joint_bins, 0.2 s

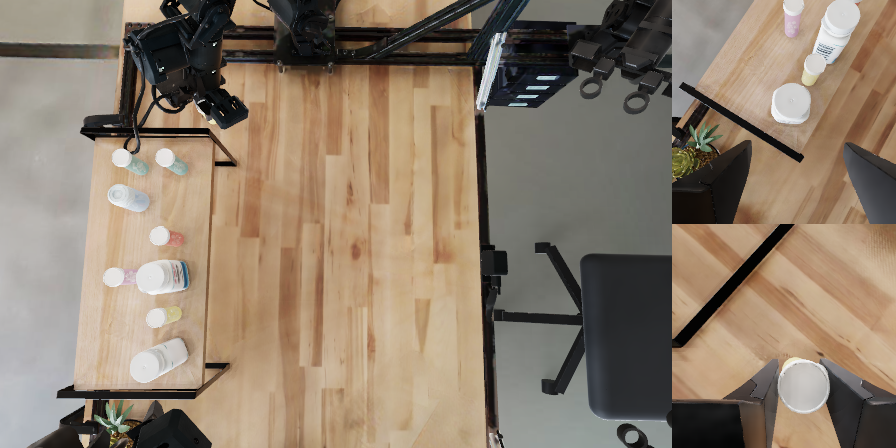R joints -51 71 31 -26 0 -1, 193 -289 52, 31 27 -91, 66 -75 0, 26. L joints 34 83 100 -81 0 1, 157 191 307, 23 -38 -90, -86 -50 0, 59. Camera -65 21 730, 0 -13 -99, -100 -1 0

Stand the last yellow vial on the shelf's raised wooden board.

144 106 145 91 133 137 0 128 128 128 128 128 128 192
